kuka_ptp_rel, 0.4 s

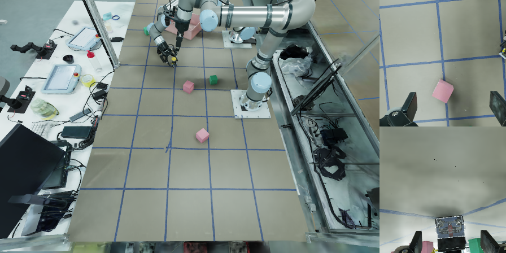R joints 95 -41 73 -82 -50 42, 565 -15 27, -56 59 -58, -76 -65 7, 73. L joints -93 -87 -96 -75 91 2, 512 218 349, 21 1 -98, -7 -100 -2, 88. Camera 459 1128 1013, -2 -49 -87, -100 0 3

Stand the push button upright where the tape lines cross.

R: PTP_REL {A1 -1.51, A2 -0.70, A3 -4.74, A4 6.74, A5 -1.01, A6 -1.51}
R: GRIP(87.5)
